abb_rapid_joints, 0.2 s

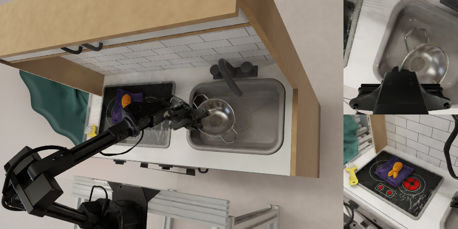R joints -34 22 25 1 44 -59, 253 -171 47, -1 1 -100, 40 -91 -1, 7. Camera 152 -501 696, 16 52 -84, 10 -85 -51
MoveAbsJ [-34.2,22.0,25.2,0.6,43.8,-58.6], vmax, fine, tool0;
g_MoveTo 6.7;

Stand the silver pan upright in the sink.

MoveAbsJ [-35.6,27.8,24.5,0.6,38.4,-61.4], vmax, fine, tool0;
g_MoveTo 0.0;
